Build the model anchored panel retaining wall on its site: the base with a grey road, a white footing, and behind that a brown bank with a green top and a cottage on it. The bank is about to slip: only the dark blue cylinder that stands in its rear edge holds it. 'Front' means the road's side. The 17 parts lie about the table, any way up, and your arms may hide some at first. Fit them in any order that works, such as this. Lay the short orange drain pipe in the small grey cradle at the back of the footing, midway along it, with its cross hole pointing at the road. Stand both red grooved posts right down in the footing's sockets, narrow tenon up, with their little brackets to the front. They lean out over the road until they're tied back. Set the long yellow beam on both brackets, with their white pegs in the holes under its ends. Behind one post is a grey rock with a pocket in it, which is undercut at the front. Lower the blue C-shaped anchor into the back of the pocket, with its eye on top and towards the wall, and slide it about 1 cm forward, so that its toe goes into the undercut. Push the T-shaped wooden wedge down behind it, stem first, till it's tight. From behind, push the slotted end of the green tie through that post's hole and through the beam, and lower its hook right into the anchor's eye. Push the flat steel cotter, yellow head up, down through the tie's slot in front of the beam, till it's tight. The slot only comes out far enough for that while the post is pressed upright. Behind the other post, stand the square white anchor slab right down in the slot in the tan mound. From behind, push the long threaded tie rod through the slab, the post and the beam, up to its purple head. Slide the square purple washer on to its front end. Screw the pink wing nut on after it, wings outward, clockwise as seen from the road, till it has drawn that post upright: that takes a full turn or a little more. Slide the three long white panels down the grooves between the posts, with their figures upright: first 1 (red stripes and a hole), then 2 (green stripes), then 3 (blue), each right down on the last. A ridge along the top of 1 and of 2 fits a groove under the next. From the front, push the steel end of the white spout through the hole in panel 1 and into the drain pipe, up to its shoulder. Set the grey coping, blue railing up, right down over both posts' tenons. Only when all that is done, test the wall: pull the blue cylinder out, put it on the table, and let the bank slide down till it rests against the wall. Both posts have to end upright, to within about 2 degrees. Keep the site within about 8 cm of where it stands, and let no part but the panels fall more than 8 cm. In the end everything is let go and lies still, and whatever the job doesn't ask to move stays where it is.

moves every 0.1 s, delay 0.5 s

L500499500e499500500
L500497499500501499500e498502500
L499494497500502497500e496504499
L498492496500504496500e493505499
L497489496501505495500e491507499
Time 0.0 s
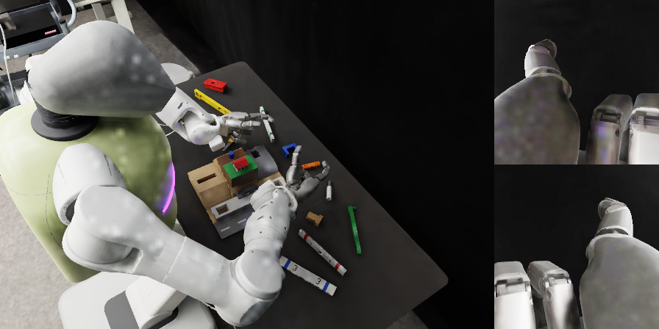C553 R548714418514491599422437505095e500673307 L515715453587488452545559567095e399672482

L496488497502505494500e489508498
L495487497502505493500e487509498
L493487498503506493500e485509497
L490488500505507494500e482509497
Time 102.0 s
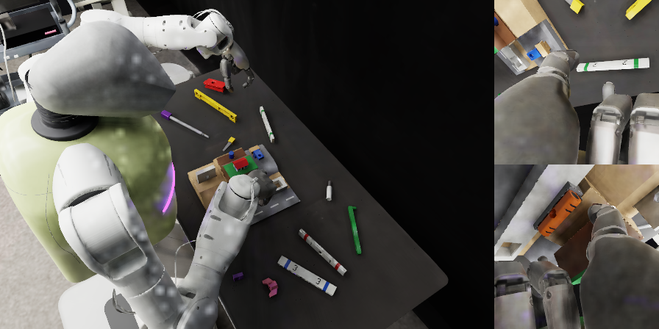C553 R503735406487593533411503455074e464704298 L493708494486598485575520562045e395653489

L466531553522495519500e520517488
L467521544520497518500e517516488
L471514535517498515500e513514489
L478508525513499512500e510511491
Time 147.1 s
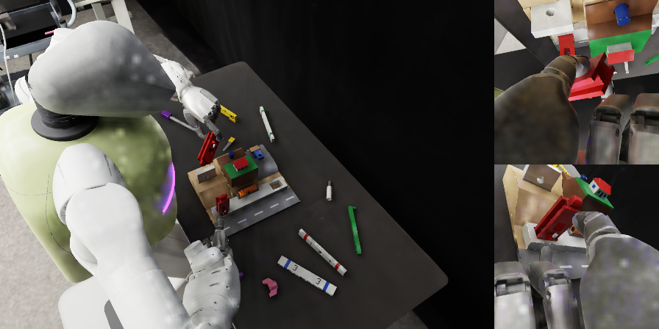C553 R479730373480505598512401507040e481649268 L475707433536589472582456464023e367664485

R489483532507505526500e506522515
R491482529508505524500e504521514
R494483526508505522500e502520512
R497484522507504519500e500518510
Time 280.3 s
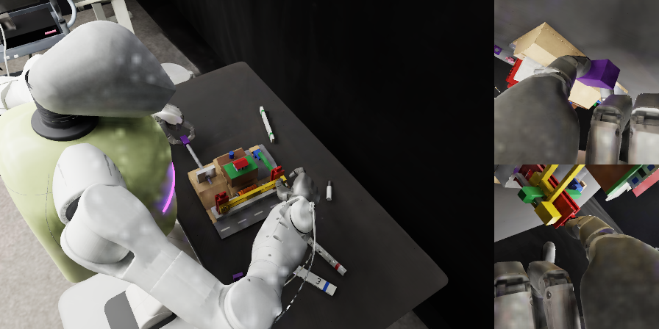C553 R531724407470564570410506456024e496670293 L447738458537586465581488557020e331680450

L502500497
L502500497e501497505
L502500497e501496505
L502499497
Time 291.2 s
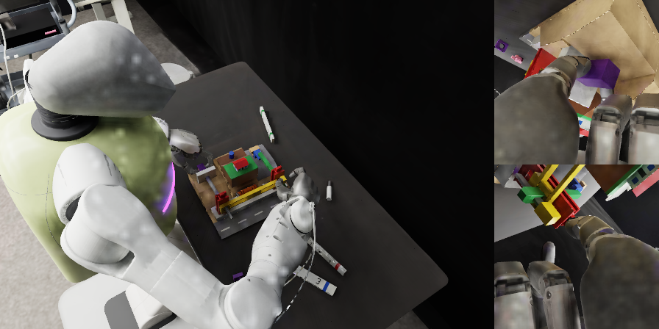C553 R531724407470564570410506456024e496670293 L465738426537587467581487557020e346690456

R502479500
R501495500
hold
hold
R498501500e500501500
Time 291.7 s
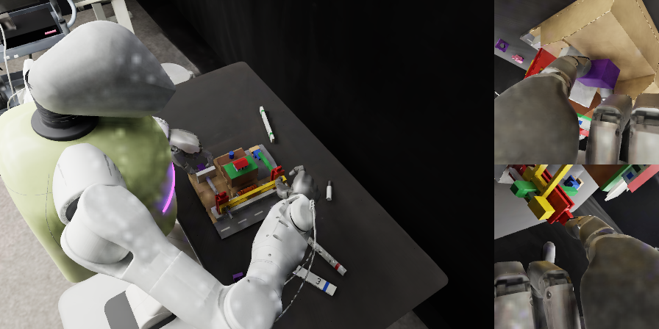C553 R531720407470564570411506456024e496669292 L465738426537587467581487557020e346690456

R495501502501499501500e498504500
R490501504502498501500e497508500
R484502506503496501500e495511500
R480502507504496502500e493515500
R477502507505496502500e490518499
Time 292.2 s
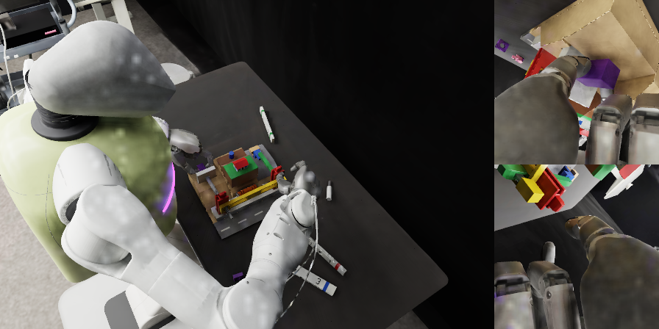C553 R531716407470564570410506456024e496667291 L465738426537587466581487557020e346690456

R476502506506496502500e487520499
R475502505507496503500e485522498
R475502502507497503500e481524497
R477502499507498503500e477525495
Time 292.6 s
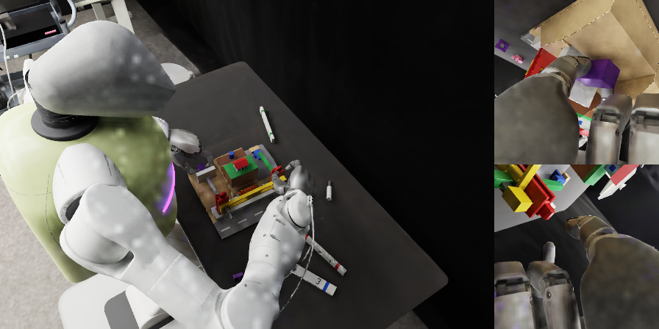C553 R527717409467561571412507453024e494671291 L465738426537587466581487557020e346690456

R479503495507499503500e474524493
R482504490506500502500e470523491
R485506485505502502500e466521490
R488508479505503502500e463518488
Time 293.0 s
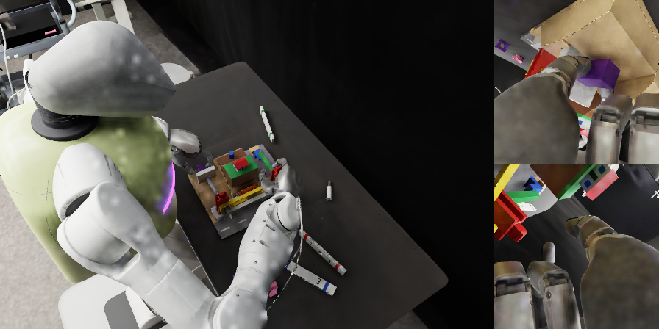C553 R517717411461553575414508449024e488679290 L465738426537587466581487557020e346690456

R491510474503504501500e460515487
R493513469501506501500e458511486
R494516464500507500500e457506485
R494518459498507500500e456502484
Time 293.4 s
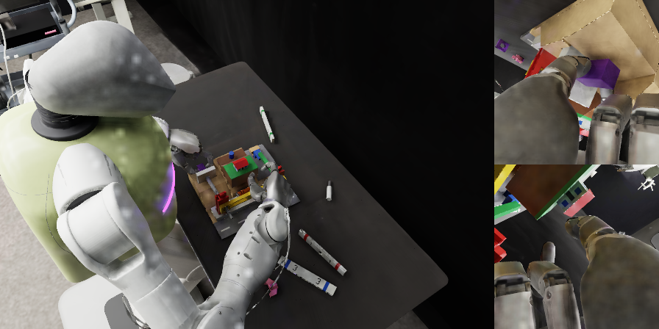C553 R509719408459545579414510450024e476689286 L465738426537587466581487557020e346690456

R494520454495507500500e456497484
R494521451493506499500e457493485
R493520449492506499500e459490486
R491519449491506499500e461486486
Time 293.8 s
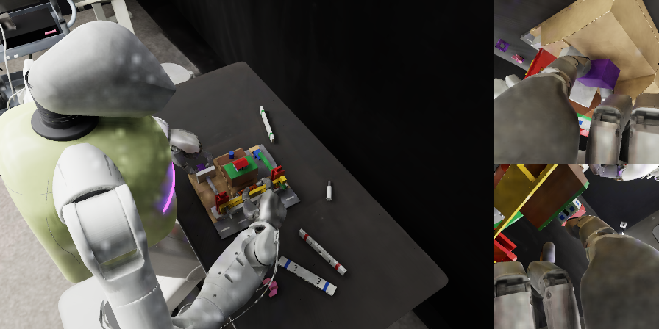C553 R506723396464541584411511457025e459695281 L465738426537587466581487557020e346690456

R490518449490505499500e465483487
R489516451490504500500e468482489
R488513454490504500500e471482491
R489510458491503499500e475482492
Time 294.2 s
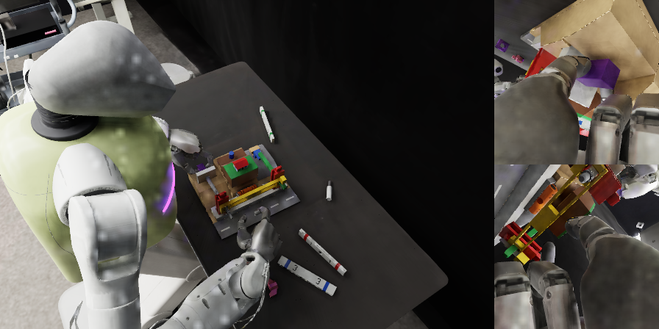C553 R503732376473549583407509465025e441693274 L465738426537587466581487557020e346690456

R490508464492502500500e480484494
R491506471493501500500e485486495
R493504479494501500500e489490497
R496502488497501500500e493494498
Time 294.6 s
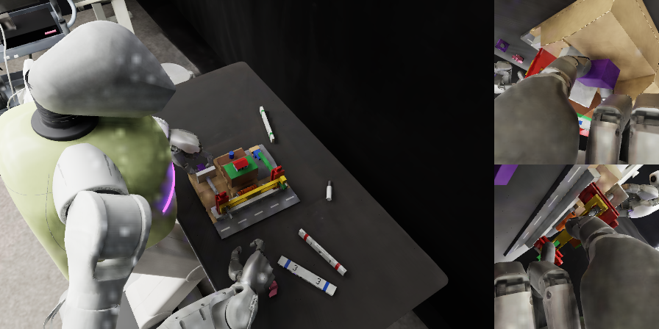C553 R499739354480561577405506471025e427686269 L465738426537587466581487557020e346690456

R498501495e498498499
hold
hold
hold
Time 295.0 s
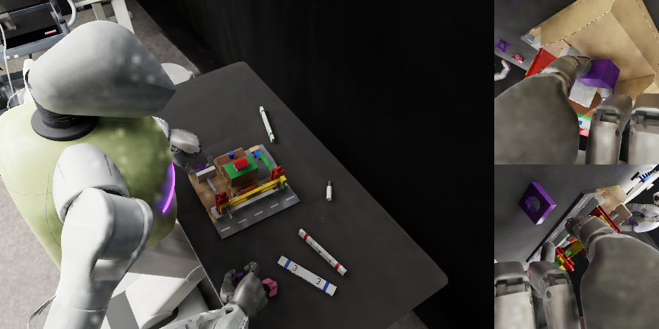C553 R495742340482569570404503473025e419680267 L465738426537587466581487557020e346690456

hold
R500504501500498500520
R500508502500497500520
R501506502500498500511
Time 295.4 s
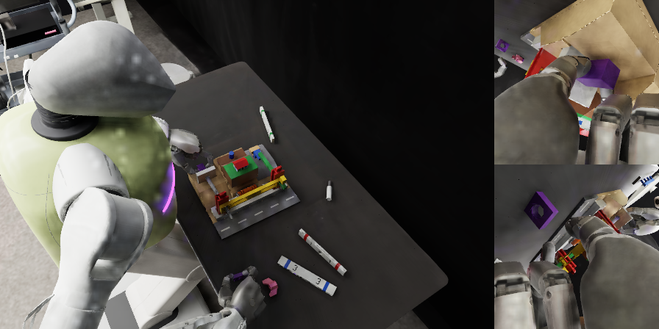C553 R494742338483570569404502473025e418679266 L465738426537587466581487557020e346690456

R500505502500499500500e513494493
R500507502500498499500e515493491
R500508501
R500506501499498500500
R500504501
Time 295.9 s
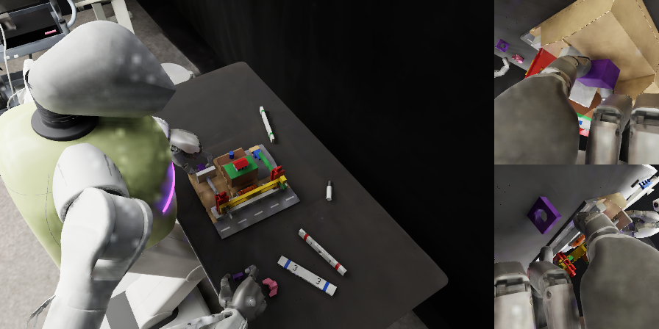C553 R494744338481570569404502471042e419680266 L465738426537587466581487557020e346690456

R500504501500498500493e512494494
R499505501500498500493e515493493
R500504501
R500504501
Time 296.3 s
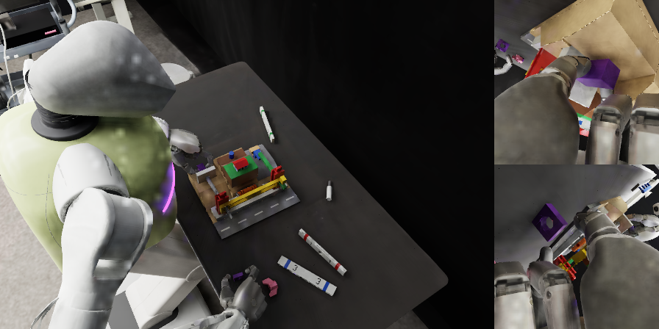C553 R495747339480570568405502469043e424678264 L465738426537587466581487557020e346690456

R500504501500499500500
R500504501e512496496
R501502501e513493495
hold
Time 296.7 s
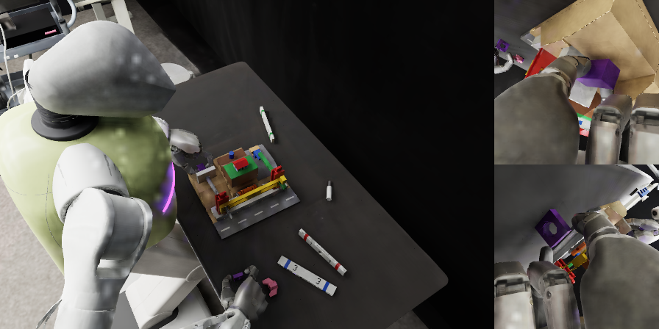C553 R494749340478571567406502467039e428677263 L465738426537587466581487557020e346690456

hold
R500500500500499500462
R500500500500499500462
R500500500500500500477
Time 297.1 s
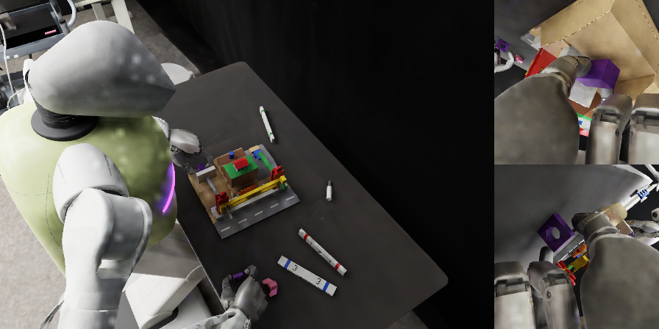C553 R494750340478570567406502466039e430677262 L465738426537587466581487557020e346690456

R500500500500500500477
R500500500500500500477
R500498500
R500497500
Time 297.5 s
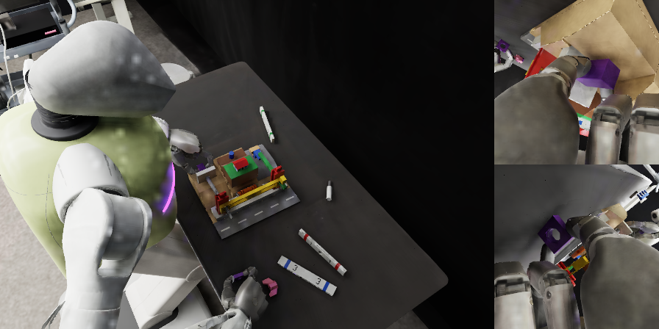C553 R494750340477571567406502466026e432676261 L465738426537587466581487557020e346690456

R500494500
R500491500
R499494500e505491495
Re506493496
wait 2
